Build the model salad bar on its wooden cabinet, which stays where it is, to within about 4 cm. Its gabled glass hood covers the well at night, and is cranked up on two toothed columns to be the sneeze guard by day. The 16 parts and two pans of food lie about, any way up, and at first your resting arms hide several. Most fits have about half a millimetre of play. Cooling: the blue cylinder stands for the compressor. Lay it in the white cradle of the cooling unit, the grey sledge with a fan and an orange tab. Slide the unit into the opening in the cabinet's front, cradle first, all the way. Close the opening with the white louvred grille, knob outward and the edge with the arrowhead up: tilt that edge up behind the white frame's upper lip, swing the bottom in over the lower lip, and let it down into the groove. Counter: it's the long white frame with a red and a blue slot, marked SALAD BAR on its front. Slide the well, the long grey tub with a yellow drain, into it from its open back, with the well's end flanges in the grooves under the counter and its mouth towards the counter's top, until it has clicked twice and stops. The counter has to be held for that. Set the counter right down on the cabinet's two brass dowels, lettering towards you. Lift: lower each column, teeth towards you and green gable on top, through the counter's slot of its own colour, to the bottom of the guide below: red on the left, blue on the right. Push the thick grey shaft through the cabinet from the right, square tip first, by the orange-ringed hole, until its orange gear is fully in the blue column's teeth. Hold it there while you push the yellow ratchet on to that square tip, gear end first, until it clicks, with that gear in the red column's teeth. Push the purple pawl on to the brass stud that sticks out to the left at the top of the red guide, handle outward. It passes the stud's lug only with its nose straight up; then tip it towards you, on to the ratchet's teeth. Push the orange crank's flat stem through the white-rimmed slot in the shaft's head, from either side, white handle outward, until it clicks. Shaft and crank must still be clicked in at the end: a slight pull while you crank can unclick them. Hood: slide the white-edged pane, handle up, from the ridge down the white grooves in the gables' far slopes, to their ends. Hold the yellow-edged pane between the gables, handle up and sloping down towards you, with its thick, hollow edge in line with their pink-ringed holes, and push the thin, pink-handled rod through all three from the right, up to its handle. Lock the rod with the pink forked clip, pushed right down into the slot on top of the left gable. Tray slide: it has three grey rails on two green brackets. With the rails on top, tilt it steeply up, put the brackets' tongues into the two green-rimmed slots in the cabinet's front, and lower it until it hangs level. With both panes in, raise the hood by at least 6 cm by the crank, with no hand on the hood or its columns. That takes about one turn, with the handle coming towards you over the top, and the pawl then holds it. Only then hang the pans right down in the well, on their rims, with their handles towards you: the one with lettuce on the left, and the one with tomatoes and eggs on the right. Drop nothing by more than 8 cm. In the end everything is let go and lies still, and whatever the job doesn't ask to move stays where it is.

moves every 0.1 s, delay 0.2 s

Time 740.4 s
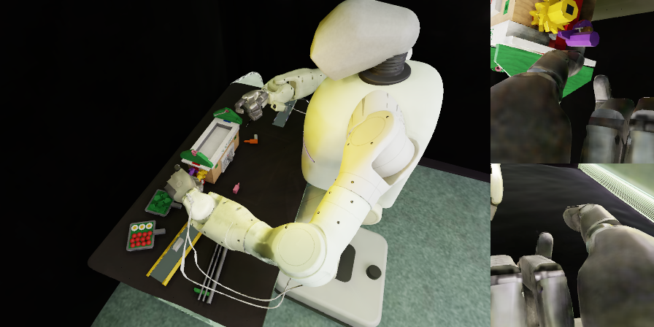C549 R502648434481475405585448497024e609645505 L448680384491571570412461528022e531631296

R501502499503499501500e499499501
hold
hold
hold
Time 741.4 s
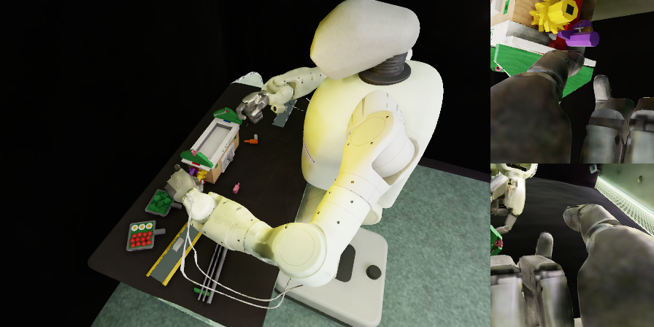C549 R504652431487489402587451494024e607643506 L448680384491571570412461528022e531631296

R509532495522492503500e492489506
R510537499526492504500e492487507
R511541505528492505500e492485508
R511542513530491505500e492484508
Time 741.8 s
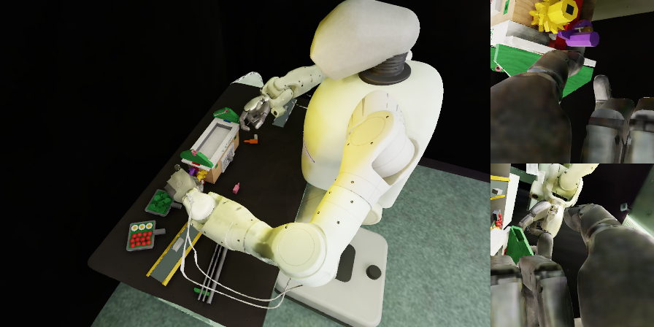C549 R508665428497519402590458489024e604639508 L448680384491571570412461528022e531631296

R509542521531491505500e493484507
R508541528532491506500e493483507
R506538534532491506500e494483507
R504533539531492506500e495483506
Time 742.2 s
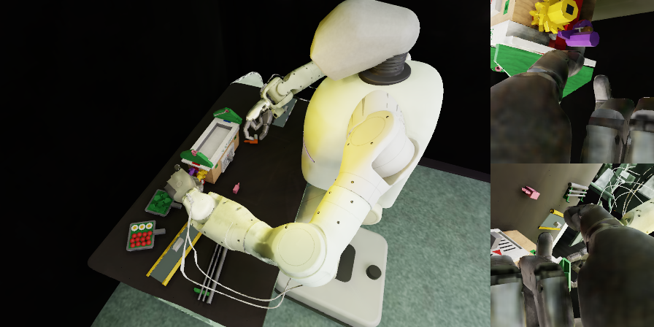C549 R512684435506561421595472486024e601633512 L448680384491571570412461528022e531631296

R503528543530493506500e497483506
R501522544528493506500e498484505
R500516543526493506500e499486505
R499511540523494506500e500487504
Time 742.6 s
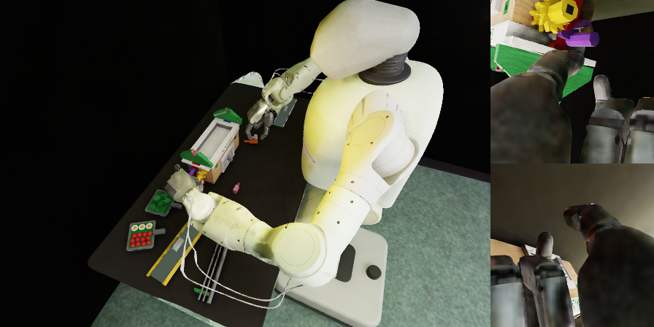C549 R514698453507590458598487488024e599625514 L448680384491571570412461528022e531631296

R498507535519495505500e500489503
R498504529515496504500e500491503
R499502522511498503500e501493502
R499501513507499502500e500496501
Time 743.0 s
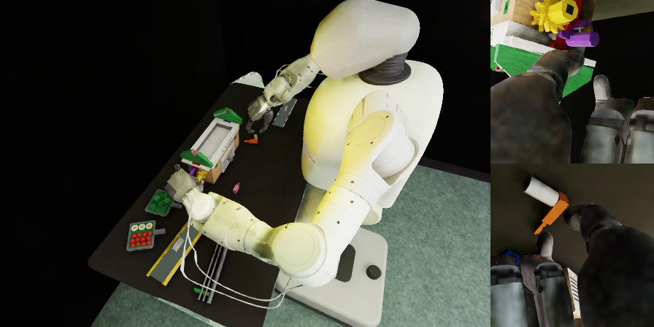C549 R514703469501599489600498495024e599620516 L448680384491571570412461528022e531631296

R500500504e500499500
hold
hold
hold
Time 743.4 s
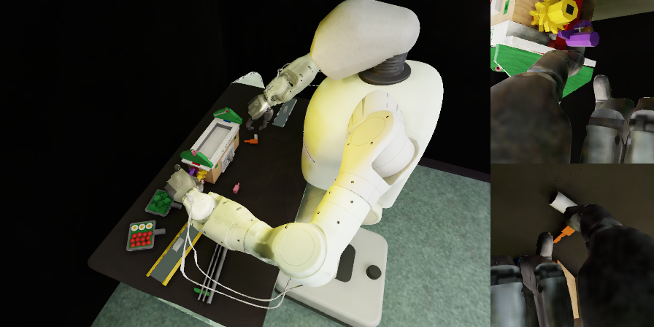C549 R513703473499600497600501497024e599619516 L448680384491571570412461528022e531631296

hold
R499505501500500500507
R499509501500500500507
R500510500
R500509500
R499508500
